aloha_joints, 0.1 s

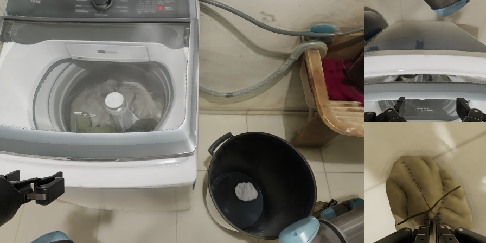R joints 20 12 83 -184 -90 -134, 292 -706 81, 0 1 -100, -90 43 1, 9. L joints 48 -148 114 -78 -71 -37, 260 358 1076, 48 0 -88, 1 100 1, 78. Camera 158 79 1575, 41 0 -91, 2 -100 0
[0.844, -2.575, 1.982, -1.366, -1.248, -0.650, 0.90, 0.355, 0.205, 1.449, -3.220, -1.567, -2.336, 0.11]

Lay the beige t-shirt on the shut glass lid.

[0.844, -2.575, 1.982, -1.366, -1.248, -0.650, 0.90, 0.388, -0.079, 1.747, -3.216, -1.582, -2.302, 0.00]
